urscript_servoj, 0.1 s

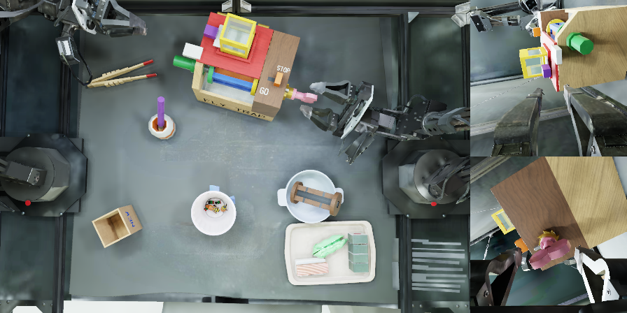R joints -51 11 74 147 87 121, 170 -166 133, 29 96 1, -45 14 -88, 64. L joints 79 14 25 100 -89 42, 298 191 203, -28 -95 -15, 8 13 -99, 21. Camera -8 -1 910, 6 0 -100, 1 -100 0
servoj([-0.8820, 0.1913, 1.2961, 2.5666, 1.5143, 2.1166]) # right
rq_move(2) # right
servoj([1.3867, 0.2518, 0.4370, 1.7432, -1.5479, 0.7307]) # left
rq_move(170) # left

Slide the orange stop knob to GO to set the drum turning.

servoj([-0.9257, 0.1875, 1.3245, 2.5181, 1.5364, 2.1046]) # right
rq_move(0) # right
rq_move(171) # left
